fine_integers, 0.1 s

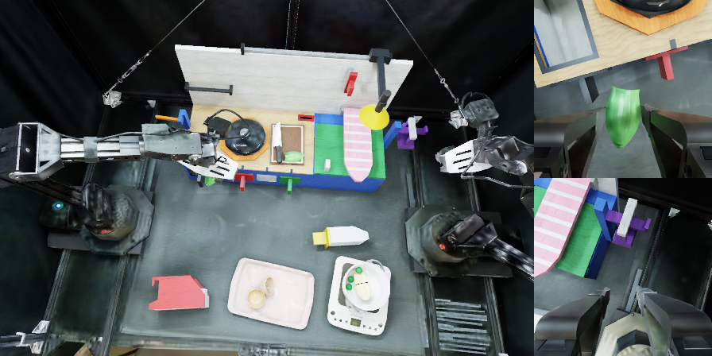R 150 -382 275, 48 18 -86, 32 -95 -1, 25. L 107 186 158, 16 -3 -99, -28 -96 -2, 33. Camera -230 26 990, 38 1 -93, 6 -100 1
15010,-38237,27518,-28970,-4738,-8007,2530,10674,18576,15787,30963,-4442,2521,3280

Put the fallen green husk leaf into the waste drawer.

15000,-38245,27498,-28981,-4729,-7999,2594,16679,21555,17525,31212,-1443,1073,0
